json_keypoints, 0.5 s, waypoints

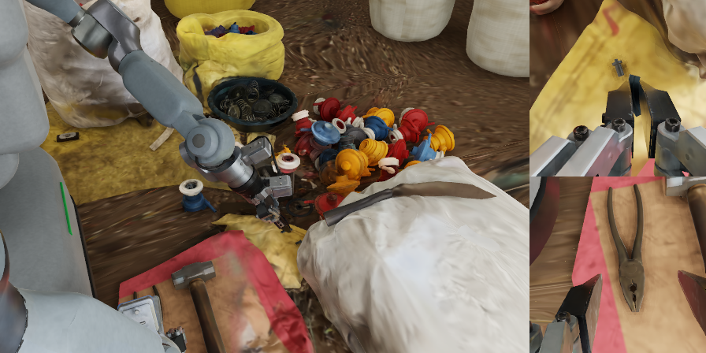R 121 -302 145, 7 67 -73, 99 -11 0, 54. L 476 -125 79, 49 -24 -84, -40 -91 2, 7. Camera 116 -747 836, 33 69 -64, 90 -44 -1
{"right": {"points": [113.2, -383.3, 233.4, 84.6, -298.3, 145.4, 158.2, -306.2, 145.1]}, "left": {"points": [417.9, -96.8, 180.3, 470.7, -137.5, 79.7, 481.6, -112.9, 79.0]}}

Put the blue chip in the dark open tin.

{"right": {"points": [113.2, -383.2, 233.3, 84.4, -298.3, 145.3, 158.3, -306.1, 145.0]}, "left": {"points": [377.1, 55.0, 226.6, 444.3, 30.7, 129.6, 448.3, 50.3, 129.5]}}
